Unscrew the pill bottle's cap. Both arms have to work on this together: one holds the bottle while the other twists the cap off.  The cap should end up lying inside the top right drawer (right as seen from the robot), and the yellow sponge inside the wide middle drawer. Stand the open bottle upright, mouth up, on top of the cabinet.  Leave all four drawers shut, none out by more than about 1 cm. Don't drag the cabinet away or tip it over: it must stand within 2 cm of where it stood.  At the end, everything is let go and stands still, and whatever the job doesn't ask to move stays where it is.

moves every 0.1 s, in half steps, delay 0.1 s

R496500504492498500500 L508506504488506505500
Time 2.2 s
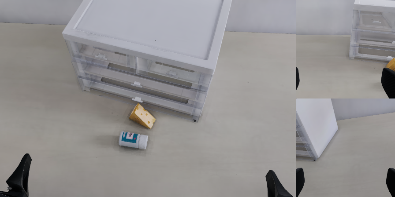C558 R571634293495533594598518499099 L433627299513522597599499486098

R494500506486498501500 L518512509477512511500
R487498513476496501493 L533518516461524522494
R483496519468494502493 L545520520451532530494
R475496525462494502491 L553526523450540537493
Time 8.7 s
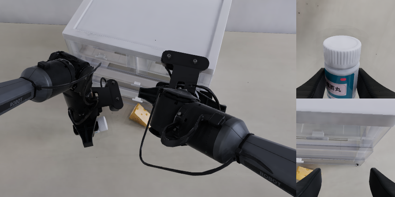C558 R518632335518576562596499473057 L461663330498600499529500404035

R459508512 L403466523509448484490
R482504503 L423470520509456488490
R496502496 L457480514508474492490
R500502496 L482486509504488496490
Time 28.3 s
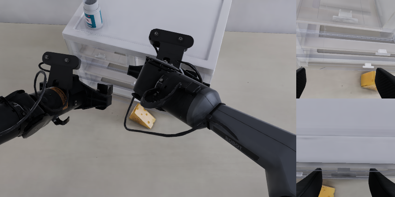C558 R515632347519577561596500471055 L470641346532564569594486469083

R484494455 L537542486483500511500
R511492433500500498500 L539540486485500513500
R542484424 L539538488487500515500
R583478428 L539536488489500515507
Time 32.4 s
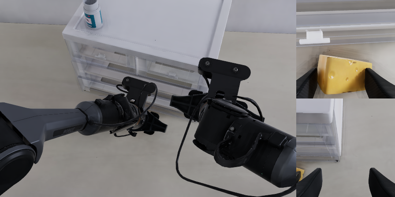C558 R535628327518577561596500471055 L495673342516588544594500465055

L428500502500464500500
L418498506498460500500
L410498510498456500500
L408500511498456500500
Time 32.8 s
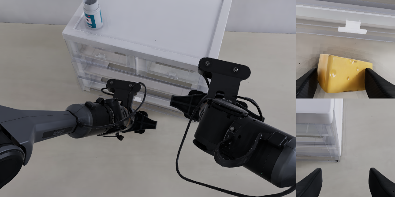C558 R535628327518577561596500471055 L487673342510588546598499481055

L408500509498456502500
L410500508498456502500
L408500507498456502500
L408498507500456502500
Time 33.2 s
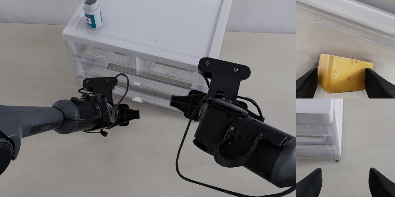C558 R535628327518577561596500471055 L474673345499588547600498505055

L408498505500456502500
L408498505498458502500
L420498504498464502500
L432498501498470502500
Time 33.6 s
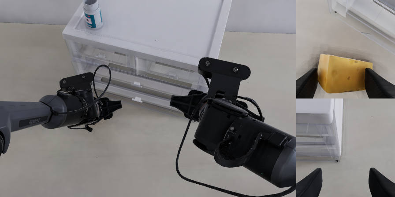C558 R535628327518577561596500471055 L460673347488588546596498528055

L458500496498480502500
L476500493498488502500
L486498493498494502506
L488496493498496502506
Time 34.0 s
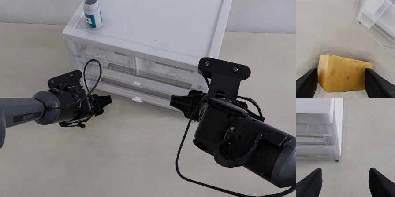C558 R535628327518577561596500471055 L455673348484588544593498537056

L490494492498498502521
L492494492498498502518
L492472492498498500512
L492450492500498500505
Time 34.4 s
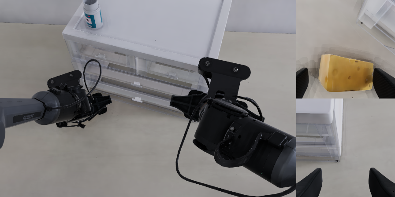C558 R535628327518577561596500471055 L454672348483588544593499538078

R482510507 L492426494494506502506
R463520514498498498500 L492414496490514504500
R433538523494498496500 L488436495476546507500
R411550528492498494500 L485464489466572510500
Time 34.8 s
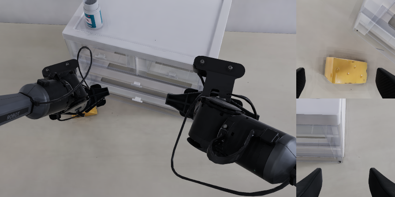C558 R531629329518577562596500472055 L454662348484589542595501532084

R399558531494498494500 L485486487464594506496
R399560531496500494500 L489492487468602500500
R399560531 L492492490480606491494
R401558531500504498500 L496490492489608483500
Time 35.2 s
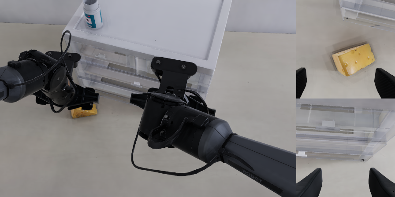C558 R514637334518578560597497475055 L451660346499596527598505483080

R403556531502506502500 L496490494503608478500
R403556531502506504500 L498488494513608473500
R419548526502506504500 L498488494529604471495
R435542521502506504500 L500492490539600470495
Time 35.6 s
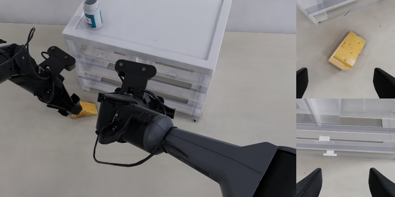C558 R494647341517577561596500473055 L449658347530593521566495425076

R466528510 L502498490529568479500
R488518503 L506500490515536487500
R502510498 L509502490502510492500
R504508496 L507506488496502494500
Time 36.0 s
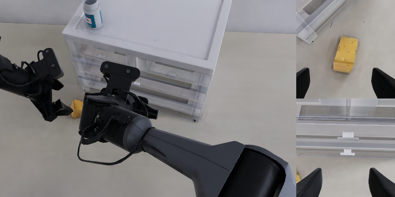C558 R490649343516577562596502472055 L448657347543587523542503410073

R504510496 L505506488496500496500
R504508496 L505506488496500496500
R504508498 L506504490
R502506498 L504502494
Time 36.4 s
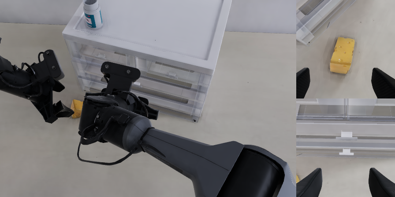C558 R490650342518577562596501471055 L449657345545587522542501409073

hold
hold
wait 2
R505502518 L513510511500506500500
R510502538 L525518521500510500500
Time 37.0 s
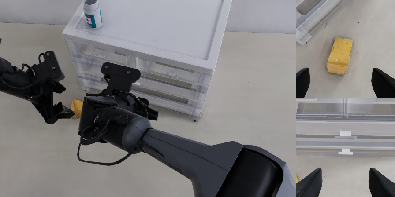C558 R490650342518577561596501471055 L449658345545587521542500409073

R512502549 L525530523500508500500
R519502557 L523534519502506500500
R519500551 L519538517
R512500541 L515540519
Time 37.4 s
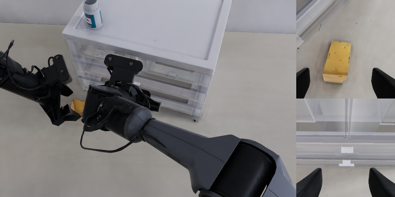C558 R492651350519577561595500470055 L453664346547587517538497407073

R507500526 L513542517
R503500516 L513546515
R500500508 L508532510
R500500506 L504516506
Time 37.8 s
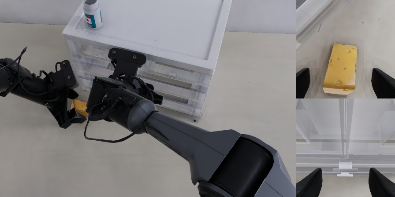C558 R493651352519577561595500470055 L454670348547587518538499408073

R500500506 L502504506
R500500506 L502502506
R500500506502498500463 L502500504
R500498504502498500463 L500500504
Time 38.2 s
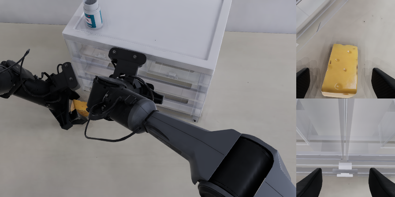C558 R494651353519577561595500470048 L455672348547587518538499408073

R498500502502498500478
R500500502502498500491
R500500502500498500491
R500500502500500500491
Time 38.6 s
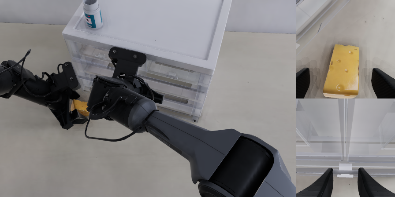C558 R493651353519577561596500471028 L455672349546587519538500408073

L500500500500500500460
L500500500500500500460
L500500500500500500460
L500500500500500500476
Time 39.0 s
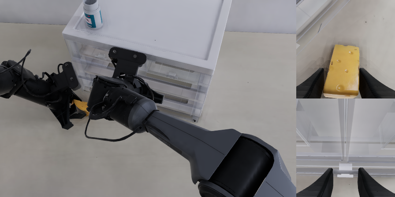C558 R493651353519577561596500471028 L455672349546587519538500408034

L500500500500500500488
L500500500500500500492
L500500500500500500492
L500500500500500500492
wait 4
L494480500
L486462501
L476426501500492500490
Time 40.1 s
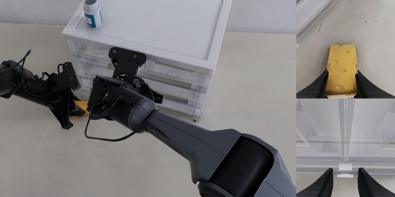C558 R493651353519577561596500471028 L455671348546587519538500407024

L466396504500484500490
L460374504500462502490
L460366502500444502490
R495502488 L460366498502432498490
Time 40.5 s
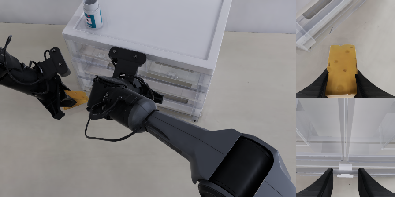C558 R493651353519577561596500471028 L450656349543587524549500413024

R493502474 L460368496504426494490
R486504451 L472384493506434492490
R478504429 L484402493506442490490
R474506409 L514438491504464494490
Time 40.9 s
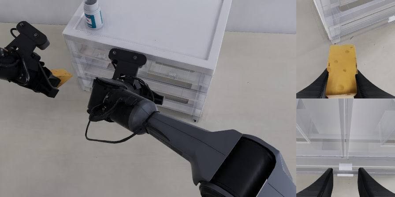C558 R493651351518577561596500471028 L445635349532585541578500438024

R471506399 L536466492504480496490
R471504395 L550482494504492500490
R471504393 L552486495504496500490
R471504395 L554488495
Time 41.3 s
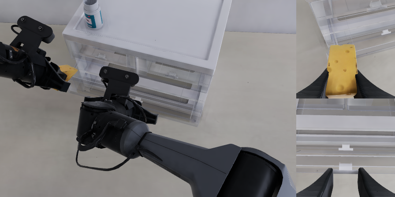C558 R489651339518577562596500471028 L452631347530585544584498446023

R471504395 L554488497
R476504409 L554488499506496500490
R480502421 L554486501506496500490
R487500445 L550498506506496500490
